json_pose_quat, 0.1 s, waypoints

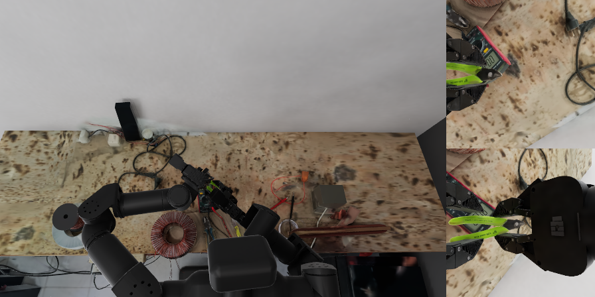R 412 70 166, 66 47 -58, 70 -67 24, 45. L 440 109 176, 30 -6 -95, 75 -60 27, 32. Camera 52 50 1257, 45 -3 -89, -1 -100 2
{"right": {"position": [0.412, 0.070, 0.166], "rotation": [0.072, -0.795, -0.399, -0.450], "gripper": 0.045}, "left": {"position": [0.440, 0.109, 0.176], "rotation": [0.094, 0.887, 0.436, 0.122], "gripper": 0.032}}

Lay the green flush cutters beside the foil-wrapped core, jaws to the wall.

{"right": {"rotation": [0.070, -0.796, -0.398, -0.450], "gripper": 0.064}, "left": {"position": [0.440, 0.110, 0.175], "rotation": [0.094, 0.887, 0.435, 0.124], "gripper": 0.000}}
